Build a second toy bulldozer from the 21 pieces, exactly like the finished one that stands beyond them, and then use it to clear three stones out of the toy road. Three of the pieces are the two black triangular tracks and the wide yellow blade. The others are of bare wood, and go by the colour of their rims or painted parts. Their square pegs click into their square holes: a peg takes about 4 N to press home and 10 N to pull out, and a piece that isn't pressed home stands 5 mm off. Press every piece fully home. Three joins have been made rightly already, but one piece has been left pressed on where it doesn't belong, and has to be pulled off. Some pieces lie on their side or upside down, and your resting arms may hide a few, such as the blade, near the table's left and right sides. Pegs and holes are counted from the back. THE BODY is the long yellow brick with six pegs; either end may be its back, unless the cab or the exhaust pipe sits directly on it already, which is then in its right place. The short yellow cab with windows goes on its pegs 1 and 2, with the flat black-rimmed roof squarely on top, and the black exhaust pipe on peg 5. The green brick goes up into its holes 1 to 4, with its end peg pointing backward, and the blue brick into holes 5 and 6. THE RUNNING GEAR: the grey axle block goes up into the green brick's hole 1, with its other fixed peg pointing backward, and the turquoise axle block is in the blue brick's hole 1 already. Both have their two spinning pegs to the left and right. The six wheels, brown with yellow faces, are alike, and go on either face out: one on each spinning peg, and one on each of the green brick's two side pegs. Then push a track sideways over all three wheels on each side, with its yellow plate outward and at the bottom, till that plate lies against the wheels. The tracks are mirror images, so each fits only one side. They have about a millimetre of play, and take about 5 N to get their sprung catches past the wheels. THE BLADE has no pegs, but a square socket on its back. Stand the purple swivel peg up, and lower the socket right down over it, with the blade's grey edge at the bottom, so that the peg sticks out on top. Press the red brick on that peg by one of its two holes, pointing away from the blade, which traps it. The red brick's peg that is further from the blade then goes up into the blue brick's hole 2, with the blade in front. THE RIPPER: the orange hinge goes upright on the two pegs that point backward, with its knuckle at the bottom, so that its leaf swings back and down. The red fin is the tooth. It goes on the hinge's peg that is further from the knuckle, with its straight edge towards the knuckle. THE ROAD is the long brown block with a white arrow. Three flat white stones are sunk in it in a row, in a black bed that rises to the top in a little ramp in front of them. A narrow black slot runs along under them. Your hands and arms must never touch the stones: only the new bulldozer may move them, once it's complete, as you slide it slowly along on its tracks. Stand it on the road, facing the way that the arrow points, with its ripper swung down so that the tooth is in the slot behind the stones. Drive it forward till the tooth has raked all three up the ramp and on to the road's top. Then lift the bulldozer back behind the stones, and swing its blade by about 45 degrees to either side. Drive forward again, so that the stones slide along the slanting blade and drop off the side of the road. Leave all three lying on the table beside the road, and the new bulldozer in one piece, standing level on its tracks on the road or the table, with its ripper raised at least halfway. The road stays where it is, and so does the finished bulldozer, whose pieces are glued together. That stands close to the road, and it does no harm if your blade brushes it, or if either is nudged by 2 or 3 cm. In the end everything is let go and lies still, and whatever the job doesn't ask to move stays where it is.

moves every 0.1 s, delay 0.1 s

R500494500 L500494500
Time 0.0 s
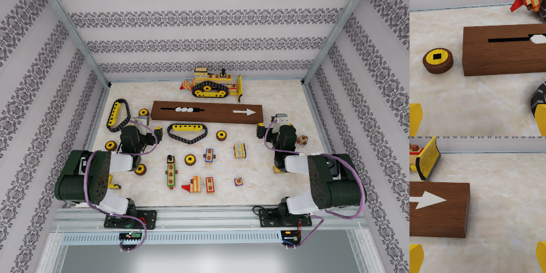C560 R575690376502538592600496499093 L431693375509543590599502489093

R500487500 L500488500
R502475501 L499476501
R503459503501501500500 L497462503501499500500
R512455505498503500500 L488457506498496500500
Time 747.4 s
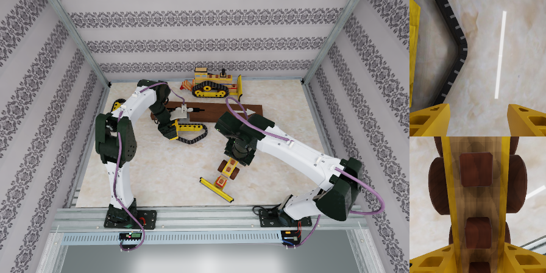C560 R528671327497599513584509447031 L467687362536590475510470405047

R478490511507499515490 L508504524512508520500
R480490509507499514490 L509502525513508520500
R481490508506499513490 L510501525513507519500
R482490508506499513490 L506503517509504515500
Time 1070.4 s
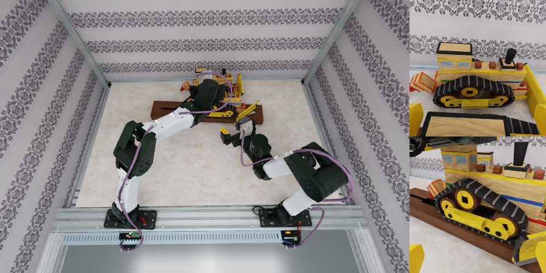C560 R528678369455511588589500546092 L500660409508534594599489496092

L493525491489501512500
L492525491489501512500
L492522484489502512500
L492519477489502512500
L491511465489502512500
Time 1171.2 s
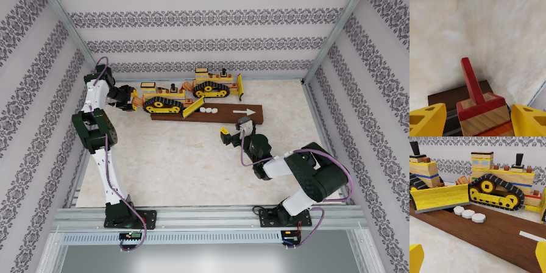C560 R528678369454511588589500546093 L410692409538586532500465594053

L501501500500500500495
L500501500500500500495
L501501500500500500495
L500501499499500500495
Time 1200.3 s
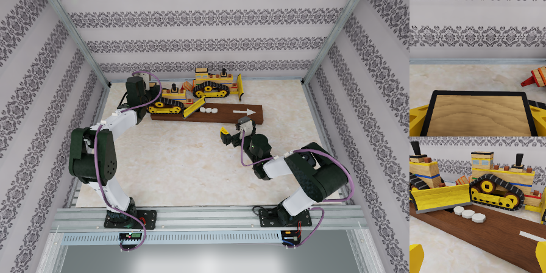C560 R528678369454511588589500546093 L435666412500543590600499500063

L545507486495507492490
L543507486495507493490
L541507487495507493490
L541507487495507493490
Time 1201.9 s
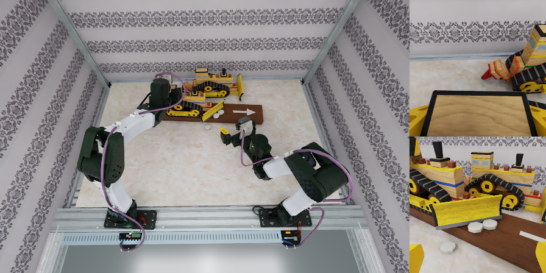C560 R528678369454511588589500546093 L458666409504544590600499496063

L541506494497504492490
L541505495497504492490
L541505495497504492490
L540505495498504492490
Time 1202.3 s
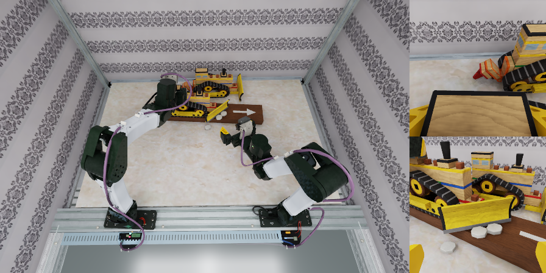C560 R528678369454511588589500546093 L464666408504544590600499496063

L540505494498504492490
L540505494498504492490
L541504495498504492490
L541504495498504492490
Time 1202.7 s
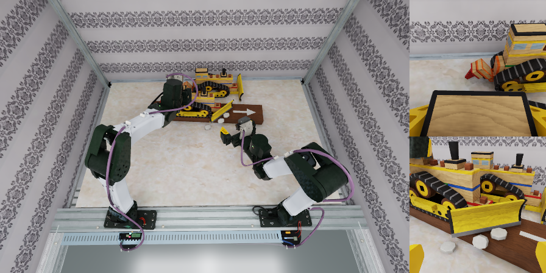C560 R528678369454511588589500546093 L469666408504544590600499496063

L541504494498504492490
L540504494498504492490
L540503494498504492490
L540503495498504492490
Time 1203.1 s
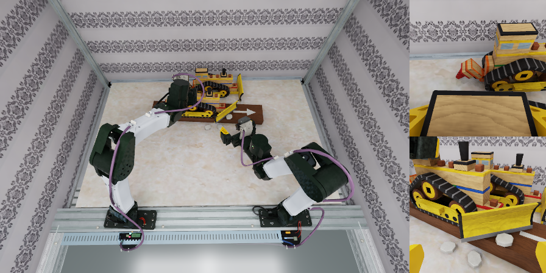C560 R528678369454511588589500546093 L475666408504544589600499496063

L540503494498504492490
L540503494499504491490
L540503494499504491490
L540503494499504491490
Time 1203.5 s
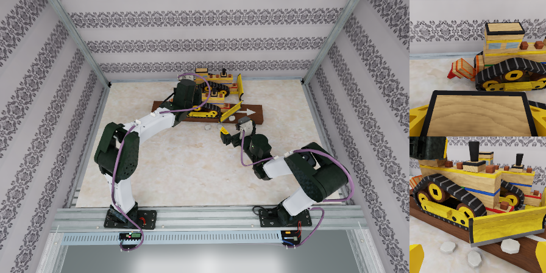C560 R528678369454511588589500546093 L479666408505544589600499495063

L536503494499504491490
L530503494499504491490
L526503495498504491490
L525503495498504491490
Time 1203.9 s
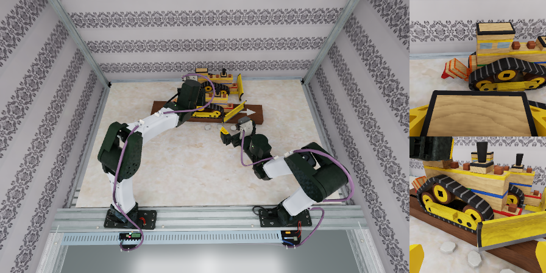C560 R528678369454511588589500546093 L483666407505544590600499495063

L525503495498504491490
L520503496499503493490
L517502497499502494490
L514503498500502495490
L512503498500501496490
L510502499500501497490
L507502500501500498490
L505501501
L505501501
L505501501
L506501501
L506501501
L505501501
L505501501
L505501501
L505501501
L506501501
L505501501
L505501501
L505501501
L504501500500500499490
L503501500
L503501500500500499530
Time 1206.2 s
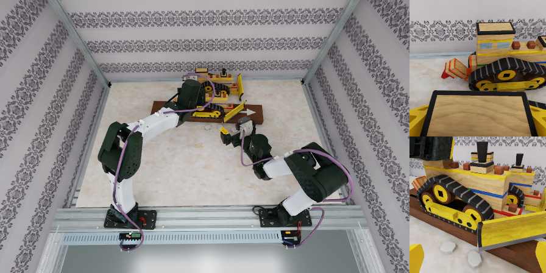C560 R528678369454511588589500546093 L483666408505544589600499495063

L503501500500500499530
L502501500500500499526
L499496501
L496492501
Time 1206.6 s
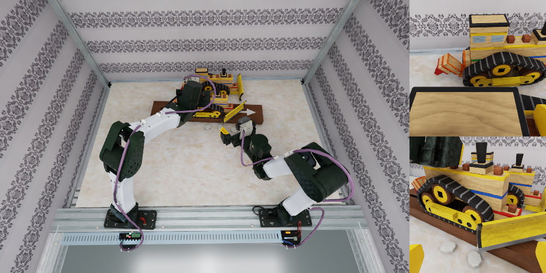C560 R528678369454511588589500546093 L485668407508546588600497493092

L495492501502498500500
L495492501502498501500
R502497495 L495492501502498501500
R505495489 L494492501502497501500
R508492481 L494489496502497501500
R510490476 L494486490502498501500
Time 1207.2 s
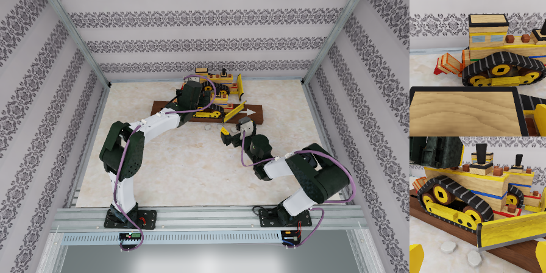C560 R529676367454510588589500546093 L485668407508546588600497493092

R509490473 L493484483502498501500
R509492473 L491480478502497501500
R510497473496500498500 L487469469503497500500
R512501475495501498500 L484460461504497500500
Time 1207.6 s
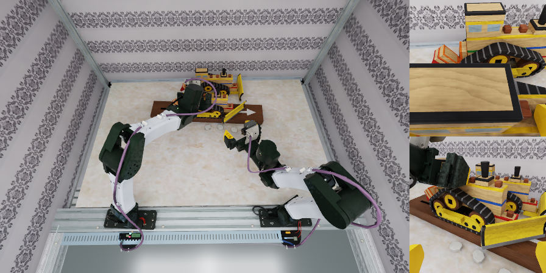C560 R531669358452505588588500548093 L486670402509549587600497491092

R512505477495501497500 L477459457505496500500
R512509479494502497500 L470459458506495500500
R509512485494502497500 L469467471505494501500
R508513487494502497500 L464473473504494501500
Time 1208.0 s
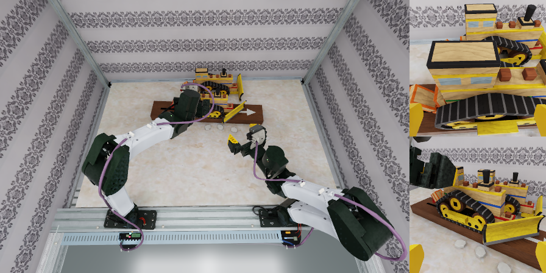C560 R534665352452504588588500548093 L483663390511548587599496489092

R507513489494502497500 L462478472504494502500
R506512490494502497500 L463482473503494502500
R506509492495502498500 L466478475504494501500
R506510493495502498500 L469476479505494501500
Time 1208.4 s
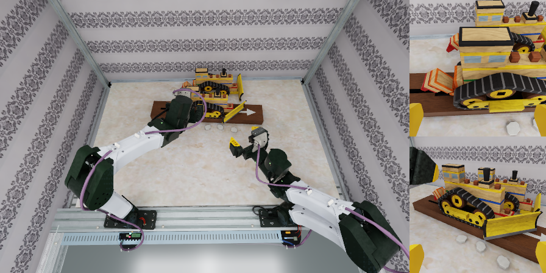C560 R535665349452506588588500548093 L478661382511548587599496489092

R506510493496502498500 L469480479504494501500
R505510493496502498500 L470482482504494502500
R504510495496501498500 L474484487504495502500
R503511497496501498500 L475486489503495502500
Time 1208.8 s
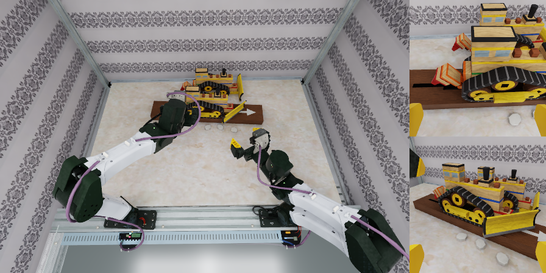C560 R536665348452507588588500548093 L474659377512547587599496489092

R503510498496502499500 L476486490503495502500
R503509498497502499500 L476486490503495502500
R503508498497502499500 L475485490504495502500
R503507499 L475485490504495502500
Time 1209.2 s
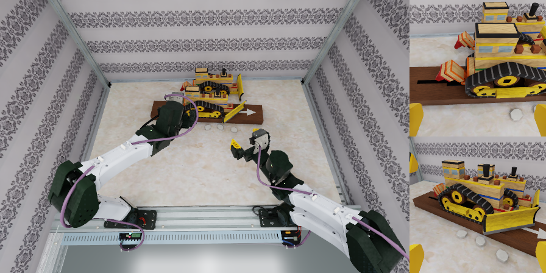C560 R536666348453508588588500548093 L473659375511547587599496489092

R503507499 L475486490503495502500
R503506499 L477486492503494502500
R503506499 L478487495503495502500
R503506499 L480489496503495502500
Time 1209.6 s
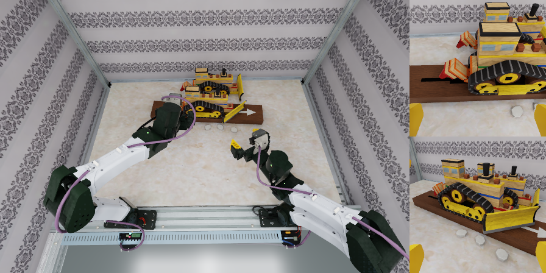C560 R536666348453509588588500548093 L471658373511547587599496489092

R502505498 L480489497503495502500
R502505498 L481488497504495502500
R502504498 L481488497504495502500
R502504499 L481487497504495502500
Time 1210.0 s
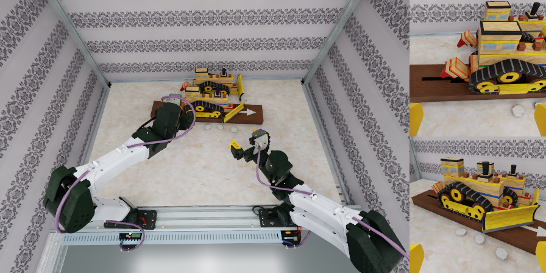C560 R536666348453510588588499547093 L471658372511548587599496489092

R502504499 L481486497504495501500
R502504499 L482486497504495501500
R502504499 L482486497504495501500
R502504499 L482486497504495501500
R502504499 L482486497504495501500
R502504499 L482486498504495501500
R502504499 L482486498504495501500
R501503499 L482486497504495501500
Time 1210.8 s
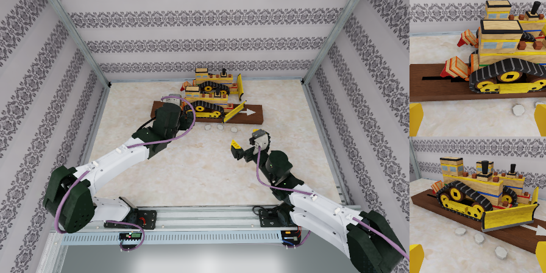C560 R537667347454510588588500547093 L471658372511548587599496489092

R501502499 L482486497504495501500
L482486497504495501500
L482486497504495501500
L482486498504495501500
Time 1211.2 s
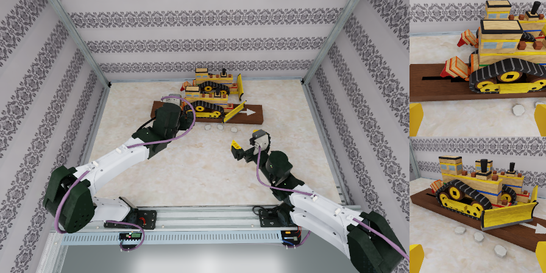C560 R537667347454511588589500546093 L470658372511548587599496490092

L483488498504495502500
L488493500502496502500
L491498500501497503500
L492499500501497503500
